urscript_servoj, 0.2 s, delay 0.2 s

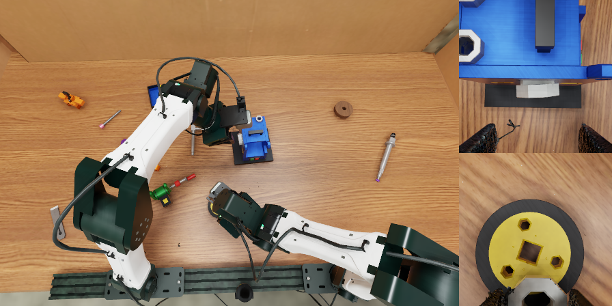R joints 61 91 40 -11 6 11, 183 35 44, 32 34 -88, 75 -66 1, 30. L joints -21 114 92 -54 27 61, 376 26 133, 5 -51 -86, -100 -9 -1, 43. Camera 62 39 785, 37 -2 -93, -3 -100 1
servoj([1.0662, 1.5889, 0.7067, -0.1967, 0.0976, 0.1893]) # right
rq_move(170) # right
servoj([-0.3727, 1.9901, 1.6069, -0.9372, 0.4772, 1.0570]) # left
rq_move(133) # left

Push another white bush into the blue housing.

servoj([0.9856, 1.4418, 0.7042, -0.3046, -0.0216, 0.3547]) # right
rq_move(255) # right
rq_move(130) # left
